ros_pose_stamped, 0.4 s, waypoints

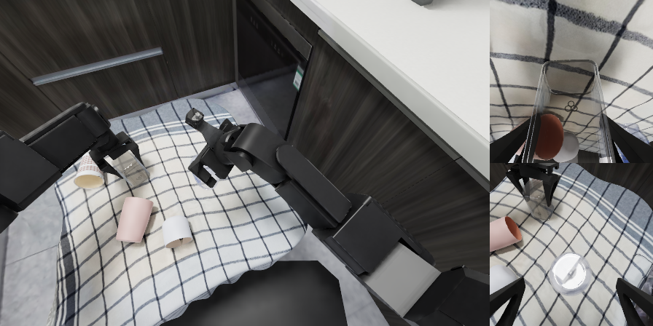R 493 112 179, 36 60 -71, 87 -49 2, 98. L 524 355 58, -27 -28 -92, 71 -70 0, 62. Base. Camera 218 26 615, 50 -1 -87, -1 -100 0
right_pose: {position: {x: 0.4934, y: 0.1125, z: 0.1794}, orientation: {x: -0.798, y: -0.470, z: -0.331, w: 0.183}}
right_gripper: {position: 0.0980}
left_pose: {position: {x: 0.5245, y: 0.3549, z: 0.0582}, orientation: {x: 0.904, y: 0.379, z: -0.182, w: 0.076}}
left_gripper: {position: 0.0620}
base: {forward: 0.0000, left: 0.0000, turn_left: 0.000}

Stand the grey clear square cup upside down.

right_pose: {position: {x: 0.4934, y: 0.1125, z: 0.1794}, orientation: {x: -0.798, y: -0.471, z: -0.330, w: 0.183}}
right_gripper: {position: 0.0996}
left_pose: {position: {x: 0.5281, y: 0.3475, z: 0.0584}, orientation: {x: 0.905, y: 0.376, z: -0.182, w: 0.080}}
left_gripper: {position: 0.0564}
